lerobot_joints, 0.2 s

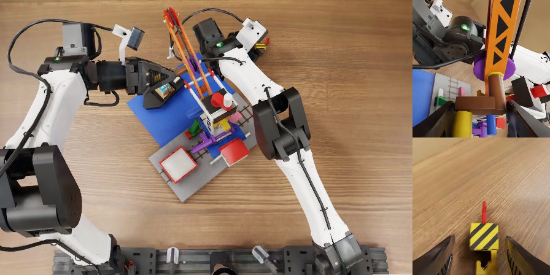R joints 27 163 139 -46 57 65, 582 -117 26, 54 -66 -52, -77 -64 1, 46. L joints 3 105 77 -40 72 15, 389 111 228, 18 -95 -27, -58 -32 75, 45. Camera 29 21 890, 31 1 -95, -1 -100 -1
{"right_j1.pos": 26.9, "right_j2.pos": 162.7, "right_j3.pos": 139.3, "right_j4.pos": -46.0, "right_j5.pos": 56.7, "right_j6.pos": 64.9, "right_grip.pos": 51, "left_j1.pos": 2.9, "left_j2.pos": 104.7, "left_j3.pos": 77.4, "left_j4.pos": -40.4, "left_j5.pos": 72.2, "left_j6.pos": 15.4, "left_grip.pos": 50}

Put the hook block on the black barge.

{"right_j1.pos": 25.1, "right_j2.pos": 164.0, "right_j3.pos": 140.7, "right_j4.pos": -44.7, "right_j5.pos": 56.1, "right_j6.pos": 63.1, "right_grip.pos": 53, "left_j1.pos": 2.9, "left_j2.pos": 104.7, "left_j3.pos": 77.4, "left_j4.pos": -40.4, "left_j5.pos": 72.2, "left_j6.pos": 15.4, "left_grip.pos": 0}
